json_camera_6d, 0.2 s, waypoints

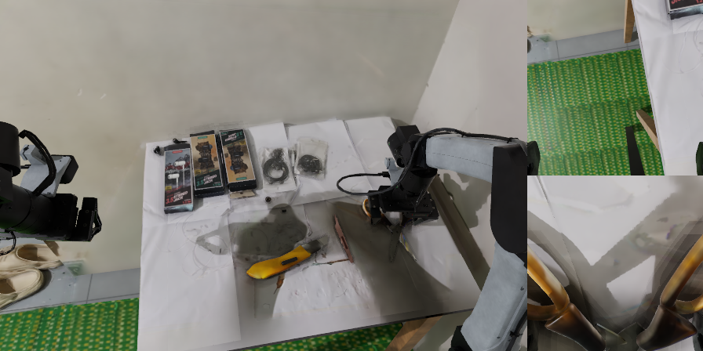R 303 103 842, 0 63 78, 100 2 -1, 95. L -329 82 604, 0 29 96, 100 2 -1, 97. Camera 742, 0 -62 -79
{"right": {"position": [0.303, 0.103, 0.842], "rotation": [0.023, -0.778, 0.627, 1.000, 0.019, -0.014], "gripper": 0.095}, "left": {"position": [-0.329, 0.082, 0.604], "rotation": [0.019, -0.956, 0.294, 1.000, 0.018, -0.006], "gripper": 0.097}}

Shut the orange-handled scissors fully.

{"right": {"position": [0.303, 0.103, 0.842], "rotation": [0.023, -0.779, 0.627, 1.000, 0.019, -0.013], "gripper": 0.095}, "left": {"position": [-0.340, 0.054, 0.589], "rotation": [0.027, -0.987, 0.159, 0.999, 0.033, 0.031], "gripper": 0.098}}
